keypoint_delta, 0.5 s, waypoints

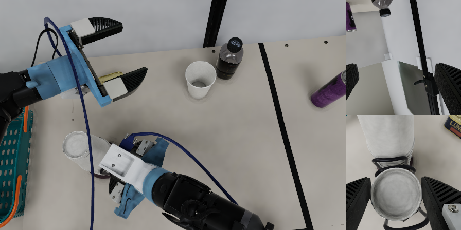R -113 558 67, -55 78 30, 49 0 87, 62. L -91 416 282, 81 24 54, -50 -20 84, 95. Camera 720, -1 95 32, 100 1 0

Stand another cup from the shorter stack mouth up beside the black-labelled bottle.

R501407503504501507498501494 L500500500498499504502501496
